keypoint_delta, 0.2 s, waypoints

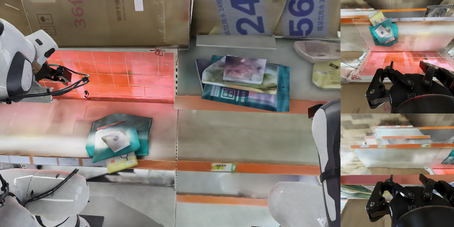R 436 700 553, 4 88 47, -100 2 5, 88. L -363 719 705, 4 90 44, -100 2 5, 88. Camera 1086, 0 78 63, 100 0 0

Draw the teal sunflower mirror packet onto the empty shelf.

R494491501486502498514501498 L510500494539496503459501503
